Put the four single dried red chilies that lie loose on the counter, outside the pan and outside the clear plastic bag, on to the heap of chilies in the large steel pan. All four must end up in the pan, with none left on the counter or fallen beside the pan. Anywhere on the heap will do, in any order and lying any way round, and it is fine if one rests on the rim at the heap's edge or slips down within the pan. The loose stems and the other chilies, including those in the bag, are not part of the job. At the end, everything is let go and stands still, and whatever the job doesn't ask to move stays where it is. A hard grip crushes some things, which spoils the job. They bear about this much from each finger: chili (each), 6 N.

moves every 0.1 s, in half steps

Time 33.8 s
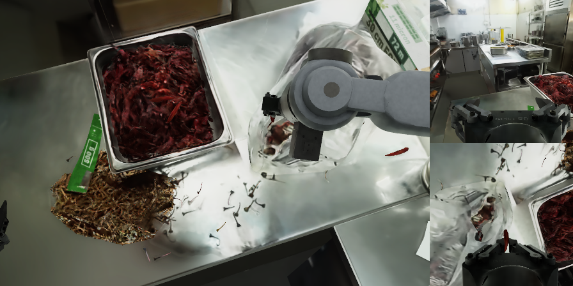C565 R527690356490591540402485510008e622614306 L398673308498529596600501502102e428679153

R432502525502502500500
R434502524502504500500
R432504523500504500500e424466549
R430504525500504500500e422460546
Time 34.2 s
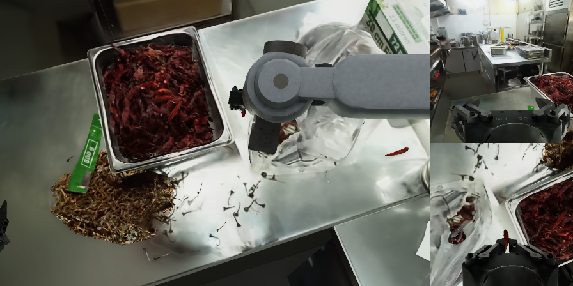C565 R513691360491591540402485512008e608609317 L398673308498529596600501502102e428679153

R435502530502504500500
R432504527502504500500
R432508525500504500500e423478531
R432508523500504500500e420472528
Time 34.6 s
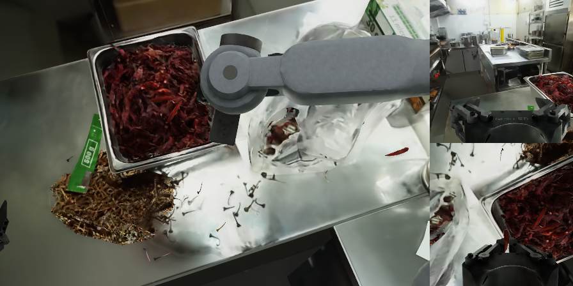C565 R499693364492591540402485515008e592606324 L398673308498529596600501502102e428679153

R437504530502506500500
R432506527
R432510527502504500500
R432512525502504502500e421488514
